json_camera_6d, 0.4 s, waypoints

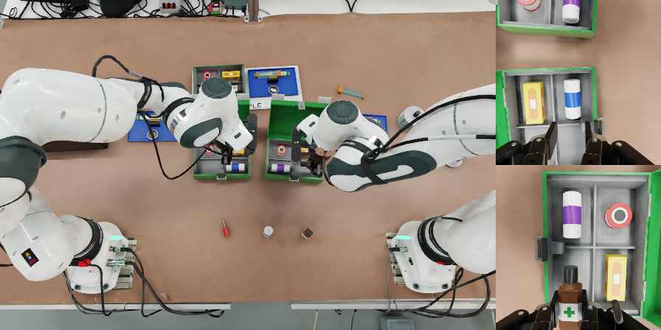R 221 -4 1009, 0 34 94, 6 -94 34, 27. L -63 -28 990, 3 42 90, -2 91 -42, 35. Camera 1034, -1 -35 -94
{"right": {"position": [0.221, -0.004, 1.009], "rotation": [-0.998, -0.059, 0.020, 0.062, -0.940, 0.337], "gripper": 0.027}, "left": {"position": [-0.063, -0.028, 0.990], "rotation": [0.999, 0.009, -0.036, -0.023, 0.905, -0.424], "gripper": 0.035}}

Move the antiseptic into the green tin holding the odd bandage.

{"right": {"position": [0.217, -0.008, 1.015], "rotation": [-0.996, -0.090, 0.011, 0.088, -0.935, 0.344], "gripper": 0.000}, "left": {"position": [-0.047, -0.018, 1.016], "rotation": [1.000, -0.008, -0.007, 0.004, 0.898, -0.441], "gripper": 0.035}}
